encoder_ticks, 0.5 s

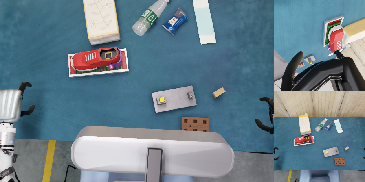R joints -5 -63 16 -92 -96 77 4, 328 -409 213, 39 64 -66, 88 -4 47, 66, tips -28 91 127, -41 143 140, -43 79 92, -54 79 74, -68 84 61. L joints -42 -77 38 -101 48 113 1, 355 380 181, 38 -62 -69, 91 11 40, 66, tips 36 81 130, 53 140 138, 49 78 87, 63 78 74, 72 83 55. Camera 209 1 1117, 19 1 -98, 3 -100 0
1995,1331,2235,996,952,2922,2097,66,-28,91,127,-41,143,140,-43,79,92,-54,79,74,-68,84,61,1573,1170,2479,900,2599,3338,2060,66,36,81,130,53,140,138,49,78,87,63,78,74,72,83,55

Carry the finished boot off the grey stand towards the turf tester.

1995,1331,2235,996,952,2922,2097,71,-28,91,126,-41,143,140,-43,79,92,-54,79,74,-68,84,61,1675,1183,2459,969,2683,3351,2058,73,36,81,129,53,140,138,49,78,87,63,78,74,72,83,55
